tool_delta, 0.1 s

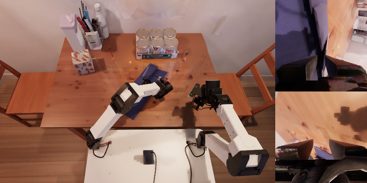R 338 814 422, -1 82 57, -49 50 -72, 35. L 28 918 552, -45 55 70, -44 -82 37, 15. Camera 958, -1 88 48, 100 2 0

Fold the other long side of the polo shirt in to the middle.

R500500500500500500501 L497505499499498496517
